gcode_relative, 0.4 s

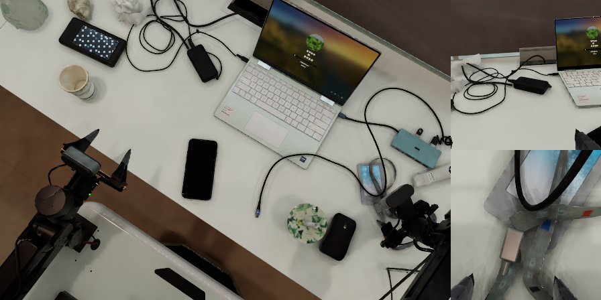R 474 -368 26, 13 41 -91, 90 -42 -6, 58. L 244 304 156, 100 1 -3, 1 -100 -5, 88. Camera 208 -34 1007, 19 12 -97, 53 -85 0

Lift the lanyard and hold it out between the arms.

T1 G91 G1 X0.5 Y2.2 Z-4.0 A-0.1 B-0.4 C-0.1 S15.6
